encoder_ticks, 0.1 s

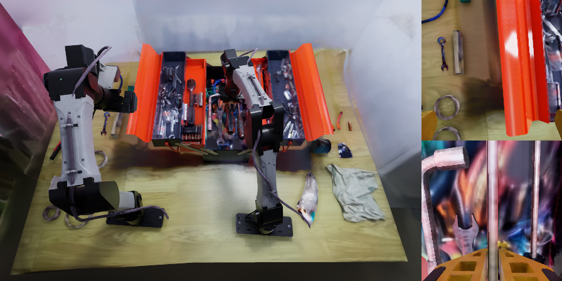R joints 17 131 124 -72 2 16, 469 -88 121, 20 3 -98, 4 -100 -3, 7. L joints 14 76 98 -84 6 13, 272 279 317, 48 1 -87, 0 -100 -1, 94. Camera -182 -37 913, 50 2 -87, 6 -100 2
2247,3533,3454,1234,2074,2224,7,2206,2917,3163,1096,2121,2191,94

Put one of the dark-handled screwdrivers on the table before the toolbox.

2259,3394,3385,1158,2041,2101,0,2206,2917,3163,1096,2121,2191,94
